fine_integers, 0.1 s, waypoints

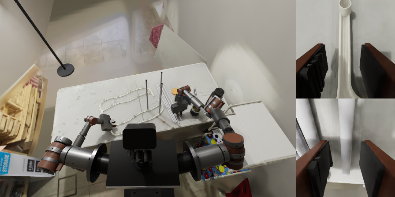R 478 -305 27, -28 -9 -95, 33 -94 -1, 28. L 388 306 33, 17 -54 -82, -95 -30 0, 31. Camera -151 -38 1366, 52 2 -85, -1 -100 -3
47778,-30517,2713,30185,5170,-4598,2753,38793,30597,3273,21843,-16031,6805,3078

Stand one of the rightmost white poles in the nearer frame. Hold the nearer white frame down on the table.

47760,-30517,2538,30142,5183,-4670,2741,38790,30599,2919,21962,-15860,6864,2986
